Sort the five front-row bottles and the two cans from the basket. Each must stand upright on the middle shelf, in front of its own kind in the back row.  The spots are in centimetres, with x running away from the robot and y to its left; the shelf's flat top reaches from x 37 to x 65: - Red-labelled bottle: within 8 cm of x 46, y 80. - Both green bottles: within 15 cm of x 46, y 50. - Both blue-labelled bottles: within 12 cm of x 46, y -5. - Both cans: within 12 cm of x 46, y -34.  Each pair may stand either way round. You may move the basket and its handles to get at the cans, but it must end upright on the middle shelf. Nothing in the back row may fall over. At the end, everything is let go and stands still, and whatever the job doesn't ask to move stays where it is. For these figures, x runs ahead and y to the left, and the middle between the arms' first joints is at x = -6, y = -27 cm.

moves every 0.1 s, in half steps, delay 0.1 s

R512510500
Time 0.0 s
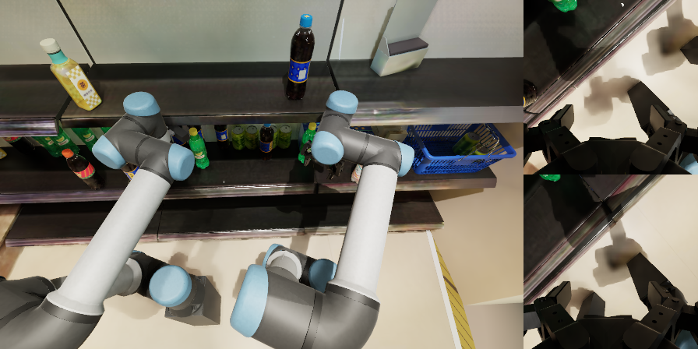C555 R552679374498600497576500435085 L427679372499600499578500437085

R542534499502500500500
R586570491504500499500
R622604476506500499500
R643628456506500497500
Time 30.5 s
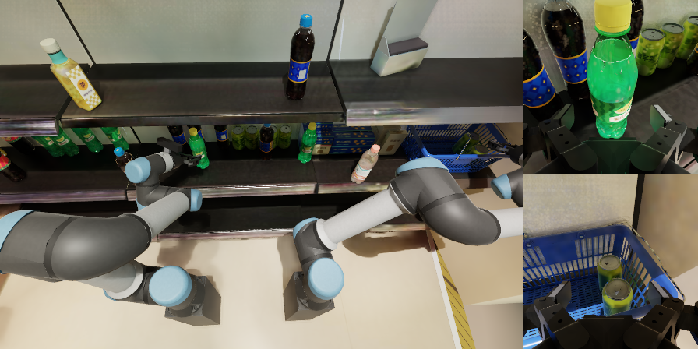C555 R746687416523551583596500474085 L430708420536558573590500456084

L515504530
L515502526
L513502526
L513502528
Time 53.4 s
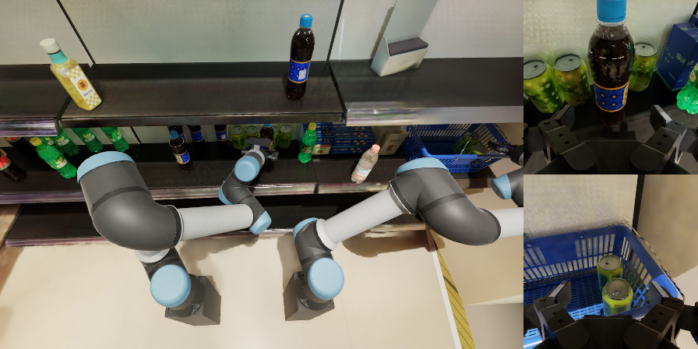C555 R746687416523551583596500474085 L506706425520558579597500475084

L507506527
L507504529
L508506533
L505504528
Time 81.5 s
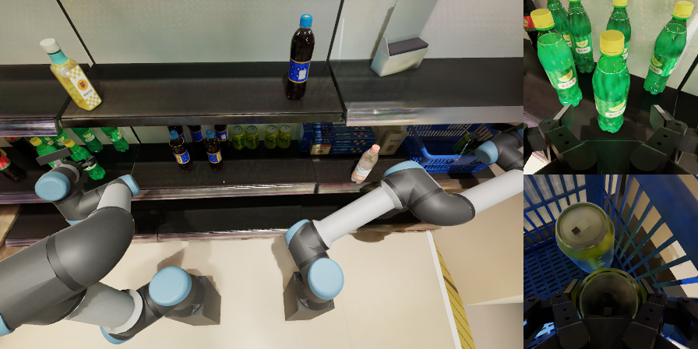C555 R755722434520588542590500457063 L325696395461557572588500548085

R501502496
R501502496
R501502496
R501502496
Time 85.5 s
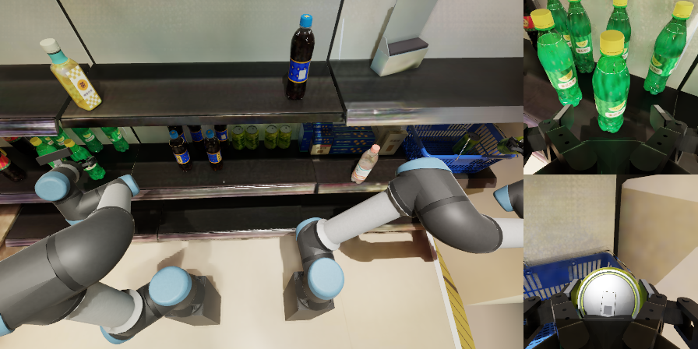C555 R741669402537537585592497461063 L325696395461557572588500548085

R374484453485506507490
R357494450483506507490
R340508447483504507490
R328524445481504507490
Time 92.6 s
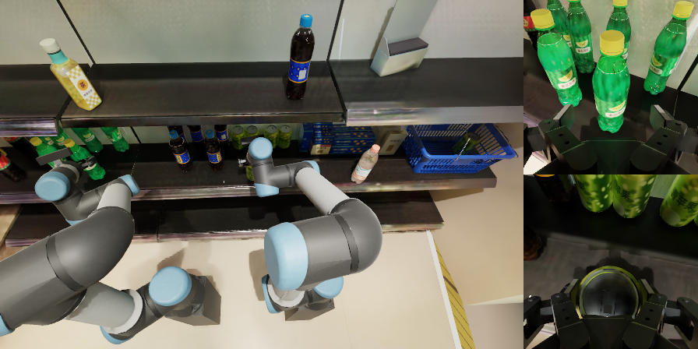C555 R494722415489588546597500524063 L325696395461557572588500548085

R500508498500500500522
R500506498500500500522
R500506498500500500518
R500506498498498498506
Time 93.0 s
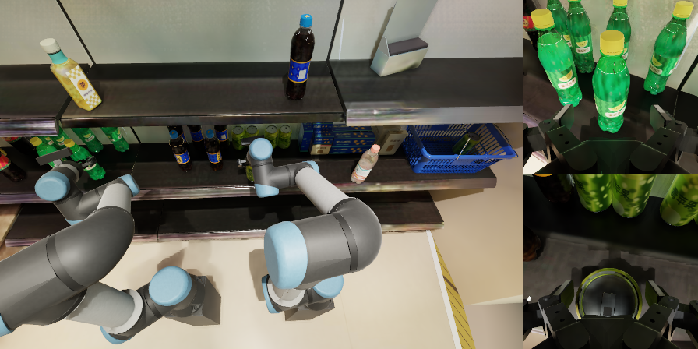C555 R494722415489588546597500524084 L325696395461557572588500548085

R499506496
R500506498
hold
hold
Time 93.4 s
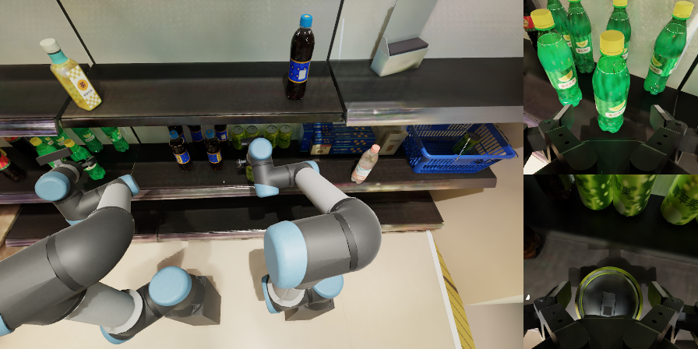C555 R494723415489588545597500524085 L325696395461557572588500548085

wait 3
R506480477509500503500
R510462454519500505500
R515446436526500508500
R515446438528500507500
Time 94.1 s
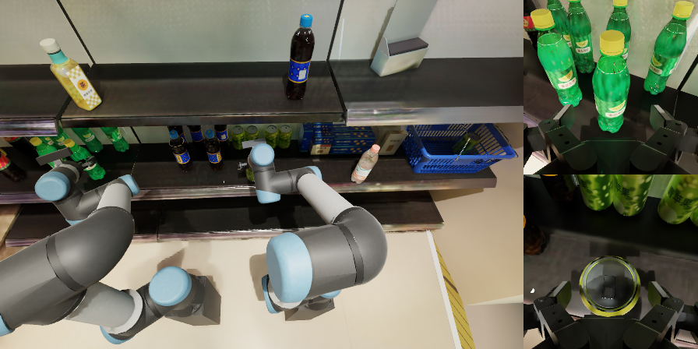C555 R495718409487584553597500524085 L325696395461557572588500548085

R517446436517500505500
R517448434511502502500
R519448434
R519450434
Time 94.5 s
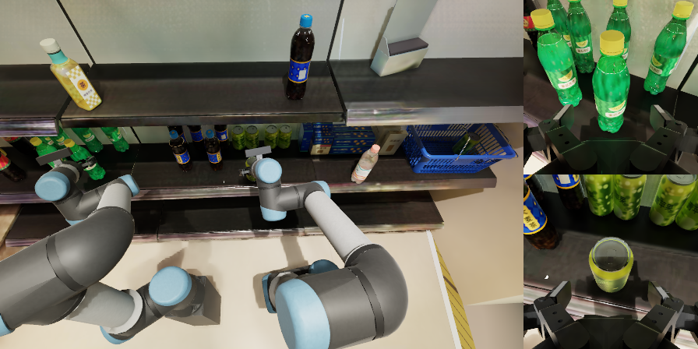C555 R498709397485579560597500524085 L325696395461557572588500548085

R513468457
R505486481
hold
hold
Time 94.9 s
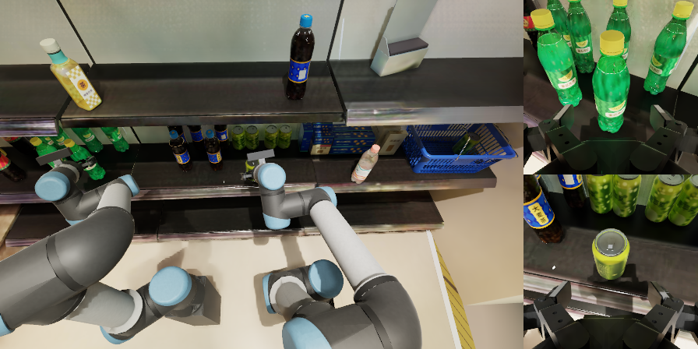C555 R499705391485579560597500524085 L325696395461557572588500548085

hold
R507500503
R520504509498500498500
R538508518495500495500
R559512526492500491500
R579514533490500490500
R600518535488500490500
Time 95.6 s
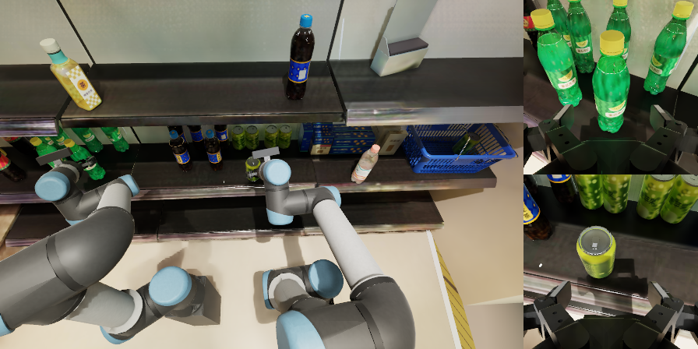C555 R508707395489582556597497524085 L325696395461557572588500548085

R616522534486498490500
R631522529484498491500
R645522525482498493500
R655520515483500495500
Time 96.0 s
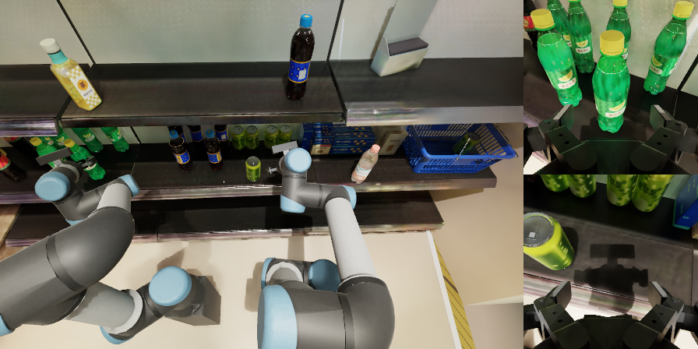C555 R531712400494588547596493526085 L325696395461557572588500548085

R662520506486500499500
R665518493488498500500
R667514482489498504500
R665510468491498508500
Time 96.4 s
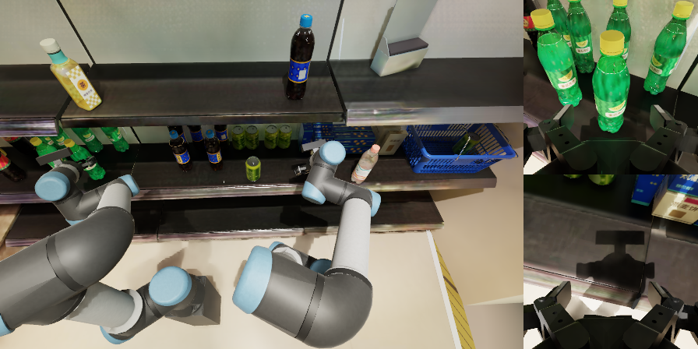C555 R560716400493592539596496527085 L325696395461557572588500548085

R661506459496500511500
R655502448502502510500
R650498441506502509500
R641494434510504508500
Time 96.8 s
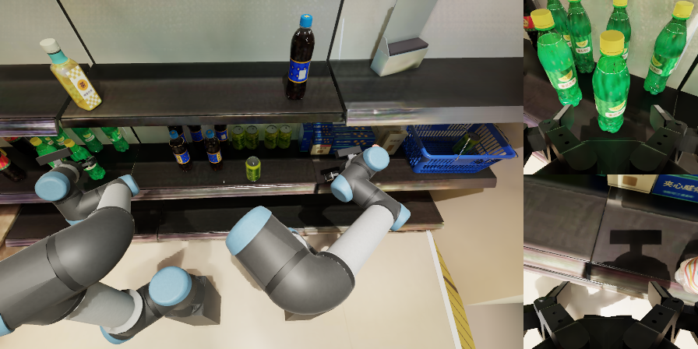C555 R588717391487592538596502526085 L325696395461557572588500548085

R632490430512504508500
R619488426516506507500
R610486423517506505500
R596484426519506503500
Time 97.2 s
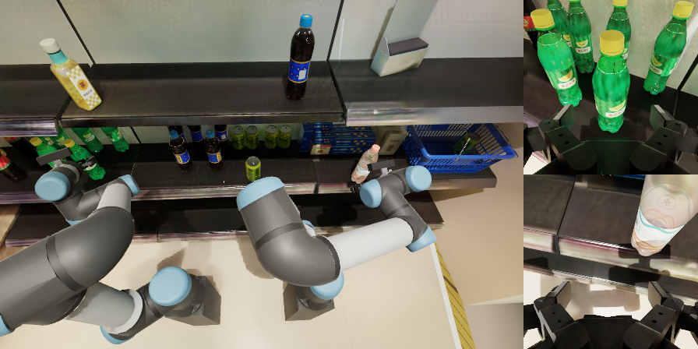C555 R610716378484587546597505524085 L325696395461557572588500548085

R585482430518508499500
R574484436516508497500
R563486442514508498500
R548486453512506498500
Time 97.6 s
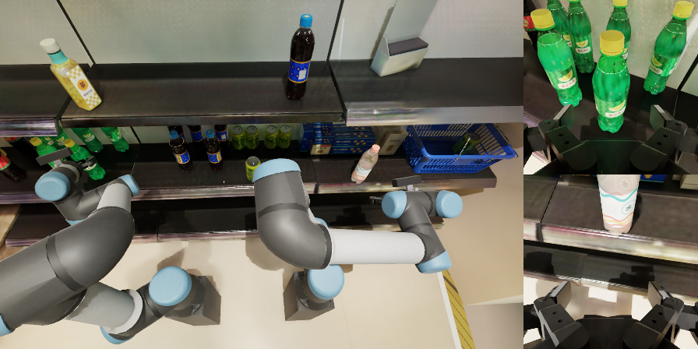C555 R623713366487582555598502520085 L325696395461557572588500548085

R534488463510504498500
R522492478506504497500
R512494490
R506496497
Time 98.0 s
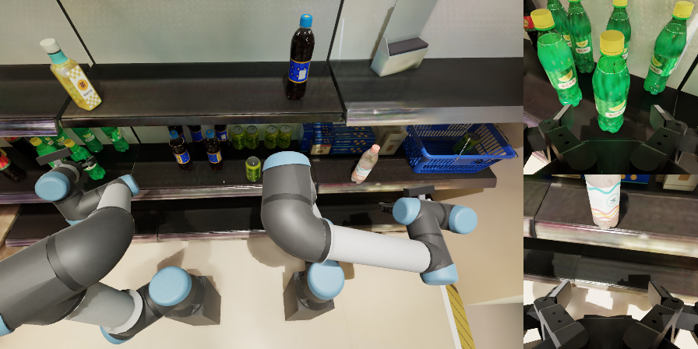C555 R628712361489580559598501518085 L325696395461557572588500548085

hold
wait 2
R508494501
R529484505500502500500
R563468509500506498500
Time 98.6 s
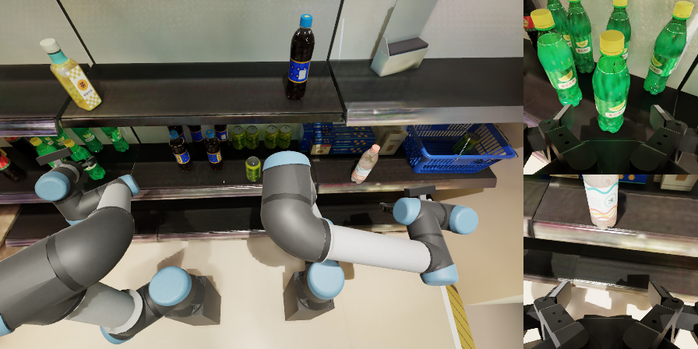C555 R630711361489580559599500517085 L325696395461557572588500548085

R599454517500510498500
R631442525499514496500
R657438535499516496500
R681436547499518496500
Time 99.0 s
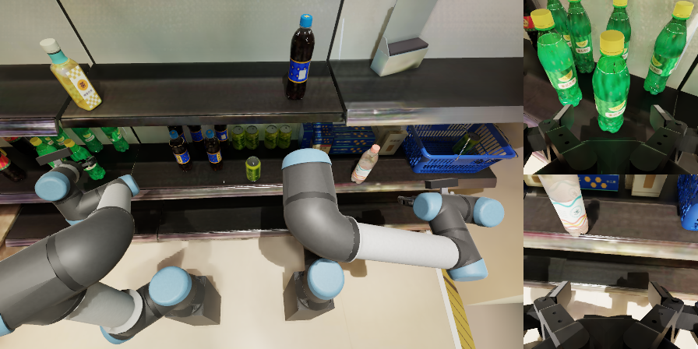C555 R651702365496580559600498509085 L325696395461557572588500548085

R698440562501520496500
R711446578505522495500
R716458594507522495500
R716472606509522496500
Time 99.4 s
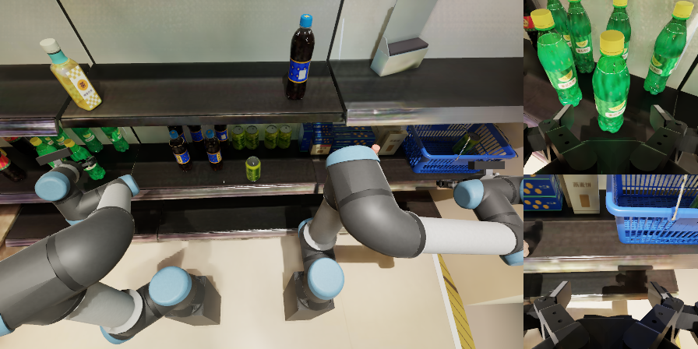C555 R688691377506579561600495496085 L325696395461557572588500548085

R711488621512522498500
R696502630514522498500
R677516637516520499500
R657530641516518499500
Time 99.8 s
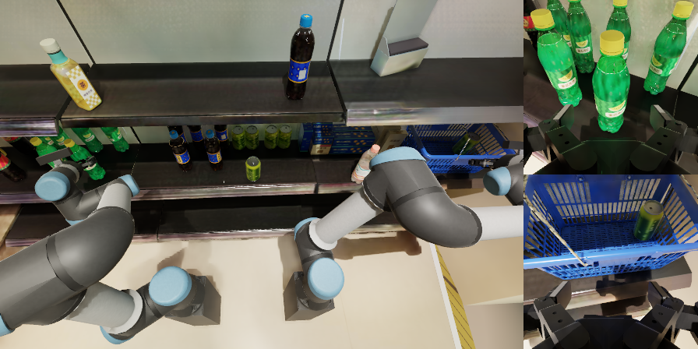C555 R724690399517574565598494482085 L325696395461557572588500548085

R637540640516516501500
R611546633516514501500
R589548622516512501500
R566548608514510501500
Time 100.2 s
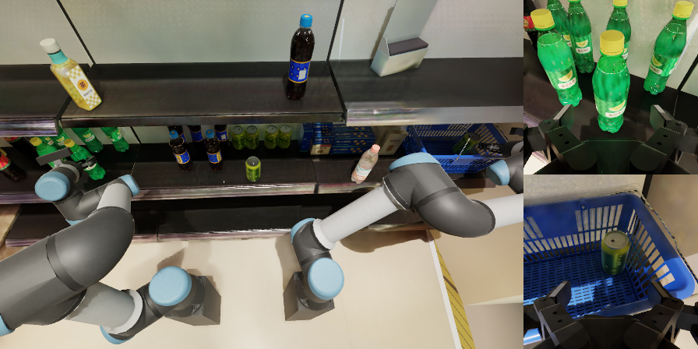C555 R746697422523567571596497472085 L325696395461557572588500548085

R547544591513508502500
R530538568511506502500
R516526542507502503500
R506514521
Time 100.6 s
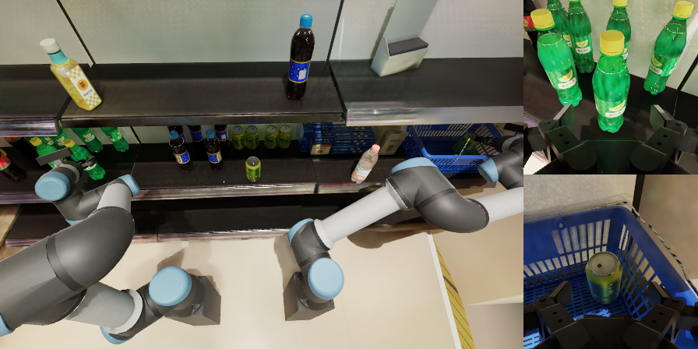C555 R753703435525562574595500468085 L325696395461557572588500548085

R499506508
R499506504
R499506504
R499504504
R499504504
R498504502
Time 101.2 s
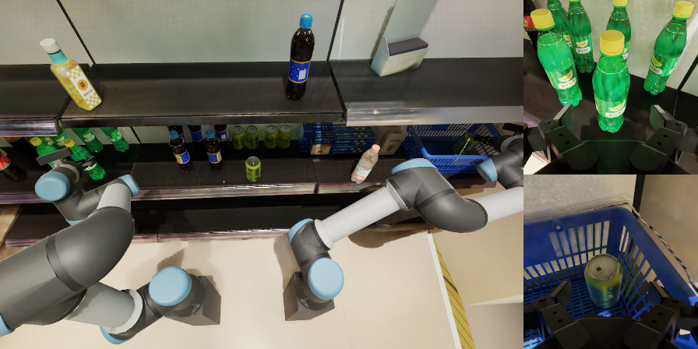C555 R754703436525562574595500468085 L325696395461557572588500548085

hold
hold
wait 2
R502508510
R503518518
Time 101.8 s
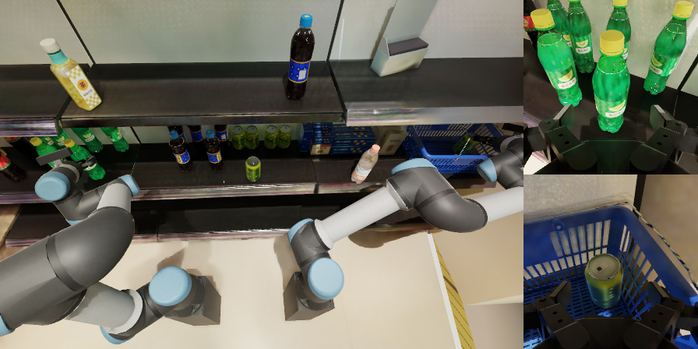C555 R753704436524562574595500469085 L325696395461557572588500548085

R504524524498500500500
R504524522
R504524522496500501500
R504526522
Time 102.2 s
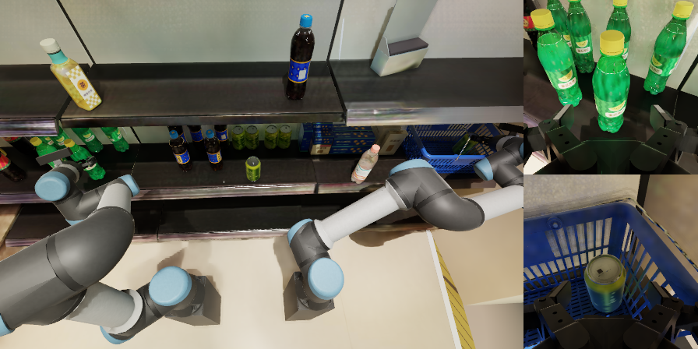C555 R754708441524563574595500469085 L325696395461557572588500548085

R506526521
R506524521496500501500
R506524521
R504524522
